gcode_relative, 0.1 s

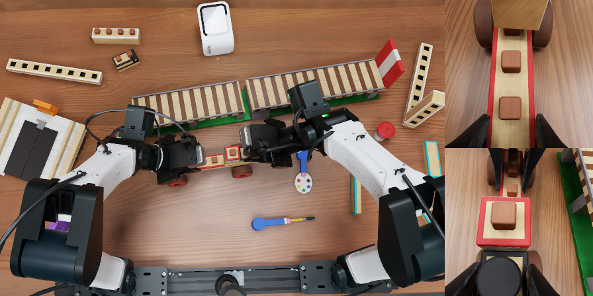R 271 -40 116, -1 74 -67, 99 9 9, 30. L 265 85 58, 7 -70 -71, -99 -11 0, 31. Camera 22 33 910, 31 -2 -95, -3 -100 1

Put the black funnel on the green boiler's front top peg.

T1 G91 G1 X0.9 Y0.6 Z-0.6 A-0.2 B0.1 C-0.1 S0.0
T2 G91 G1 X0.0 Y0.0 Z0.0 A0.0 B0.0 C0.0 S26.0
